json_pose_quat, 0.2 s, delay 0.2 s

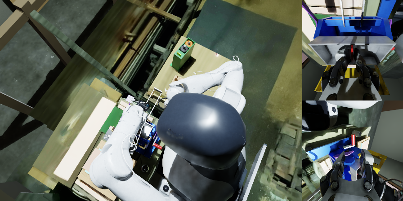R 181 -65 193, -17 75 -64, -1 65 76, 46. L 326 -22 196, 3 0 -100, -100 -4 -3, 6. Camera 150 125 1337, 15 -27 -95, -87 -50 0
{"right": {"position": [0.181, -0.065, 0.193], "rotation": [0.077, 0.040, -0.905, -0.416], "gripper": 0.046}, "left": {"position": [0.326, -0.022, 0.196], "rotation": [0.009, -0.719, 0.695, -0.012], "gripper": 0.006}}

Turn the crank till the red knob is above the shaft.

{"right": {"position": [0.167, -0.021, 0.157], "rotation": [0.079, 0.049, -0.902, -0.422], "gripper": 0.045}, "left": {"position": [0.326, -0.023, 0.191], "rotation": [-0.001, -0.719, 0.695, -0.004], "gripper": 0.000}}
